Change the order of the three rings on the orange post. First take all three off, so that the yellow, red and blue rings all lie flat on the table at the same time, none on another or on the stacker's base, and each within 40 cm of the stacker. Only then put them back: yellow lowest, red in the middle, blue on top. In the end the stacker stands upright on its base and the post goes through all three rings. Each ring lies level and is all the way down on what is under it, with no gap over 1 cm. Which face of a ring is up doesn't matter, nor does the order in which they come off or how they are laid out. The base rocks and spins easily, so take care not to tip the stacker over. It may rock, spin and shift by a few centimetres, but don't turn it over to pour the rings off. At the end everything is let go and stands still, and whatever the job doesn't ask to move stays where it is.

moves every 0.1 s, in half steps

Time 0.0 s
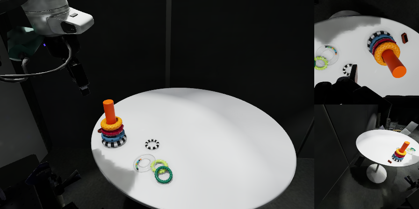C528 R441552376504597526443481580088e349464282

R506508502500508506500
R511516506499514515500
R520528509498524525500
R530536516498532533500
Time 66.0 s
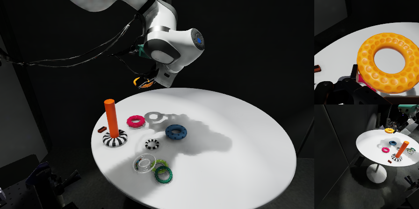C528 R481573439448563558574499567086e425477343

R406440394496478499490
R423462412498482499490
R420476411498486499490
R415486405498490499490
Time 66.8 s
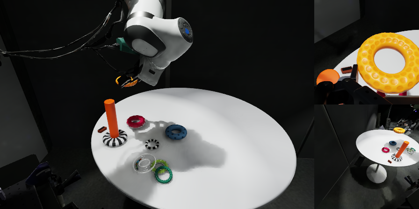C528 R467566424444563555570500571086e414466334

R409494399497494497490
R421496411497494495490
R428506418497494495490
R434514424498494493490
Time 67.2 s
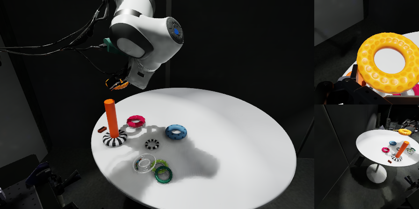C528 R458565415444562554570501571086e407461328

R437522427497494495490
R442522433497494495490
R448518439497494495490
R460518449500494494490
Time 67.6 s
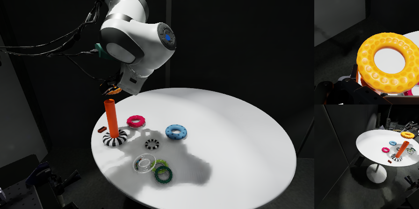C528 R453568410444563554570501571086e403459326

R467518458500494494490
R472520462499494496490
R475520467499494496490
R478522470499494496490
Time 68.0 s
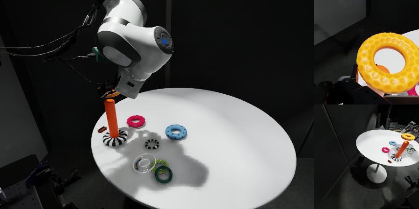C528 R452570408444563554570501572086e403459325

R480522472499494496490
R480518472
R479514474
R480512477
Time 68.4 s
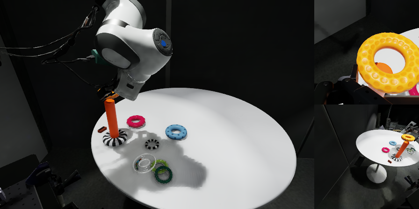C528 R451572408444564554570501572086e403459325

R480510477
R482510477
R482510477
R482510477
R480510477
R480510477
R484508478
R485504481
